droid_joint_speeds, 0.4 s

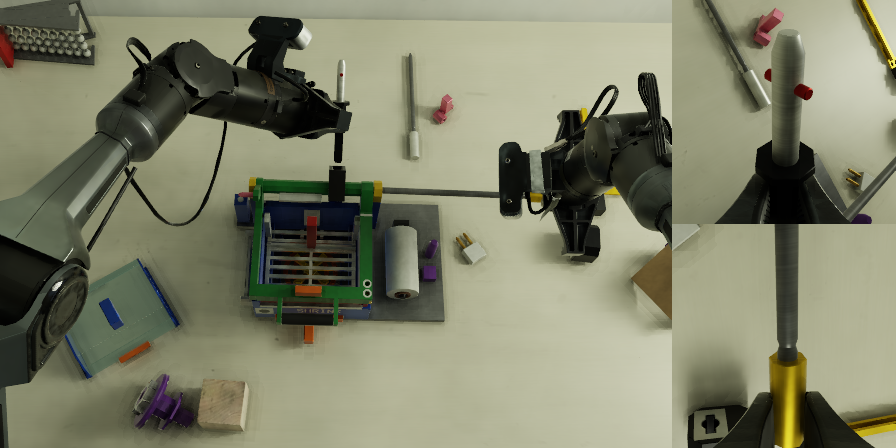R joints 4 103 -70 -3 47 -84, 389 -288 104, 26 -3 -97, 97 -2 26, 15. L joints -24 124 -100 -52 47 32, 455 -19 161, 26 -70 -67, -50 -69 53, 14. Camera 3 2 849, 42 -3 -91, 0 -100 4

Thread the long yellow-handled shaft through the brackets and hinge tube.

[0.06, 0.00, 0.00, -0.02, 0.00, 0.07, 0.91, 0.00, 0.00, 0.00, 0.00, 0.00, 0.00, 1.00]
